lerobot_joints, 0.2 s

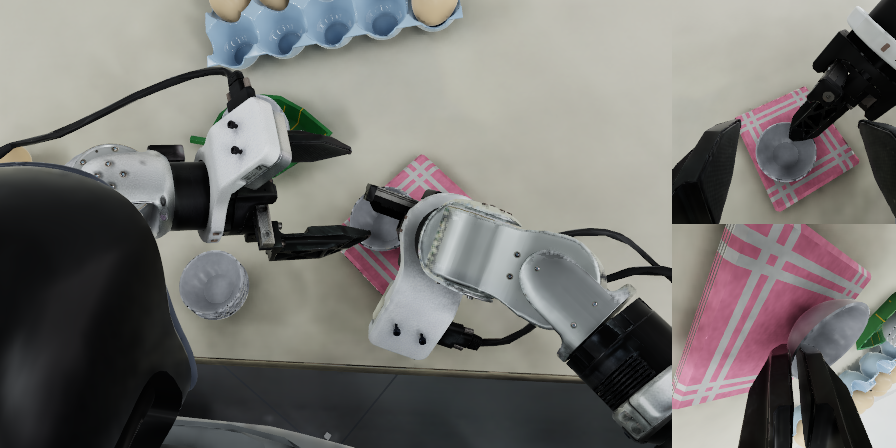R joints -32 -44 35 -22 -57 -24 59, 265 -50 29, 42 43 -80, 15 84 52, 4. L joints -45 46 -24 -31 -45 57 -23, 257 -15 110, 28 -81 -51, -95 -33 1, 67. Camera -17 -195 727, 36 27 -89, 12 -96 -24
{"right_j1.pos": -32.2, "right_j2.pos": -43.7, "right_j3.pos": 34.8, "right_j4.pos": -21.7, "right_j5.pos": -57.0, "right_j6.pos": -23.9, "right_j7.pos": 58.6, "right_grip.pos": 5, "left_j1.pos": -44.9, "left_j2.pos": 45.6, "left_j3.pos": -24.2, "left_j4.pos": -30.9, "left_j5.pos": -45.2, "left_j6.pos": 57.4, "left_j7.pos": -22.9, "left_grip.pos": 82}

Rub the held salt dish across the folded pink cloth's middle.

{"right_j1.pos": -32.2, "right_j2.pos": -43.6, "right_j3.pos": 35.5, "right_j4.pos": -21.8, "right_j5.pos": -56.9, "right_j6.pos": -23.8, "right_j7.pos": 59.2, "right_grip.pos": 0, "left_j1.pos": -44.8, "left_j2.pos": 45.6, "left_j3.pos": -24.2, "left_j4.pos": -30.9, "left_j5.pos": -45.4, "left_j6.pos": 57.4, "left_j7.pos": -22.9, "left_grip.pos": 83}
